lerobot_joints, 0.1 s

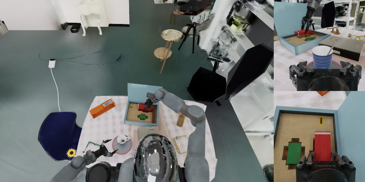R joints 18 74 -79 53 47 -23 -47, 651 -12 76, 15 41 -90, 99 -11 11, 48. L joints 140 -33 -53 -115 -38 -23 30, 273 230 97, 59 -73 -33, -78 -63 -1, 96. Camera -114 61 1258, 63 0 -78, 2 -100 1
{"right_j1.pos": 18.3, "right_j2.pos": 74.1, "right_j3.pos": -79.4, "right_j4.pos": 52.7, "right_j5.pos": 46.9, "right_j6.pos": -22.8, "right_j7.pos": -47.1, "right_grip.pos": 47, "left_j1.pos": 140.4, "left_j2.pos": -33.3, "left_j3.pos": -53.1, "left_j4.pos": -114.5, "left_j5.pos": -38.2, "left_j6.pos": -22.9, "left_j7.pos": 30.2, "left_grip.pos": 94}

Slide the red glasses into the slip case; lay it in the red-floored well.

{"right_j1.pos": 18.3, "right_j2.pos": 74.0, "right_j3.pos": -79.6, "right_j4.pos": 52.5, "right_j5.pos": 46.7, "right_j6.pos": -22.9, "right_j7.pos": -47.2, "right_grip.pos": 5, "left_j1.pos": 140.3, "left_j2.pos": -33.6, "left_j3.pos": -52.6, "left_j4.pos": -114.6, "left_j5.pos": -37.9, "left_j6.pos": -22.6, "left_j7.pos": 29.8, "left_grip.pos": 95}
